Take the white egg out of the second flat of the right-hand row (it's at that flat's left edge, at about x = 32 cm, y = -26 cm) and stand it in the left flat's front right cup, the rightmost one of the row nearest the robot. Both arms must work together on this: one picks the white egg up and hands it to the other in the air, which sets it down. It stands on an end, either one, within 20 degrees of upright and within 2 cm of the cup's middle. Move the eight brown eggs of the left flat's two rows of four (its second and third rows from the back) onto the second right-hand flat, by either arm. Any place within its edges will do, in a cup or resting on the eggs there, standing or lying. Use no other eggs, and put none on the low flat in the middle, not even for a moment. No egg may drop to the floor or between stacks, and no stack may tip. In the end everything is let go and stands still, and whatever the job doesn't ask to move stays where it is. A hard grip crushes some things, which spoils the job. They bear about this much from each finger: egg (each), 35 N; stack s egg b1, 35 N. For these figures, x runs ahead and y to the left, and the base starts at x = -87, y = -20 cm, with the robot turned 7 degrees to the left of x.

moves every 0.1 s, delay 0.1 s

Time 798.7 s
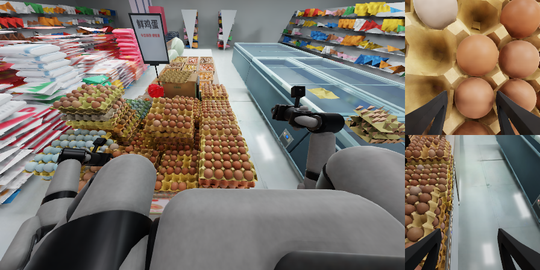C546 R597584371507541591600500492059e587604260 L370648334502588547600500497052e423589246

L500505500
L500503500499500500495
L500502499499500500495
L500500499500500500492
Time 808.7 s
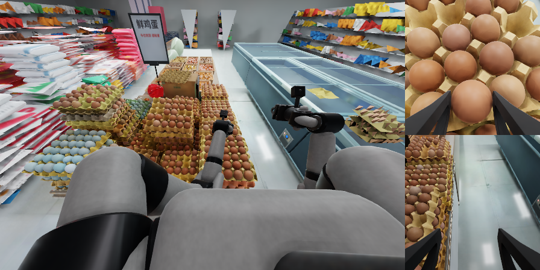C546 R597584371507541591600500492059e587604260 L533633386516570569597500477044e501600275

L499504499499499500505
hold
hold
L499503500
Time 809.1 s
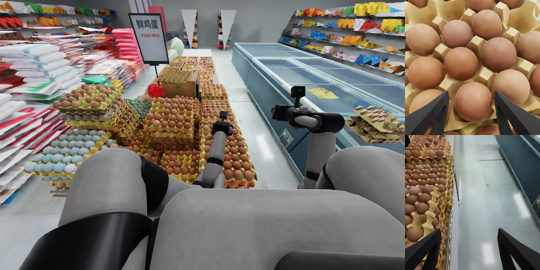C546 R597584371507541591600500492059e587604260 L532634385516570569597501477049e502601274

L500502499
L499501500
L499487498
L500474495
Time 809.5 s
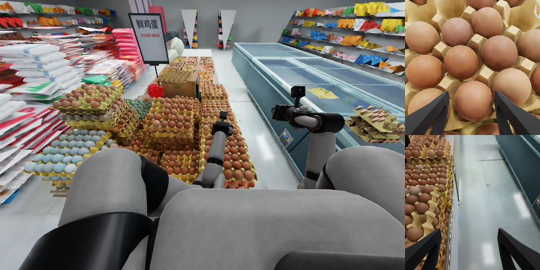C546 R597584371507541591600500492059e587604260 L532635385515571569597500478048e502601274

L500463494
L498464494
L489466497502500499500
L483469500504501499500
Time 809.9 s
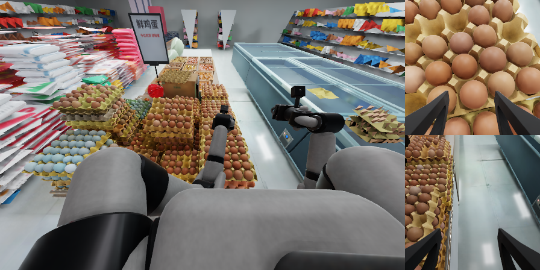C546 R597584371507541591600500492059e587604260 L531621383515571569598500478048e502600275

L478475503504501499500
L474481505504501500500
L471481507504501499500
L471480506504502499500
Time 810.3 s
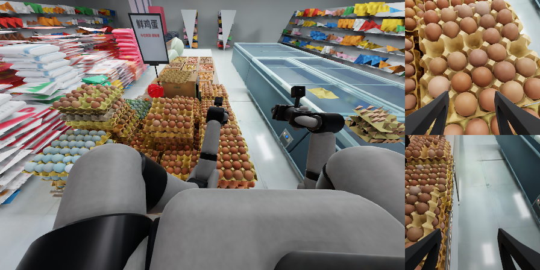C546 R597584371507541591600500492059e587604260 L522610385517566574598500478048e497601276

L471480506505502499500
L471481506505501500500
L470483504504501500500
L470483503503501499500
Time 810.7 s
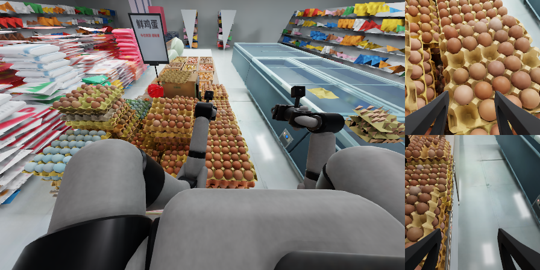C546 R597584371507541591600500492059e587604260 L510602388519560578597500477048e488602278

L467485502503500500500
L468487501503501500500
L467490499
L466492497501500500500
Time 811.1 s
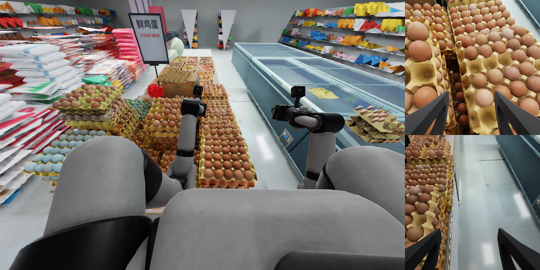C546 R597584371507541591600500492059e587604260 L496596389520556580597500476048e480602279

L466495495
L466497494499499500500
L465500492
L467500492499499500500
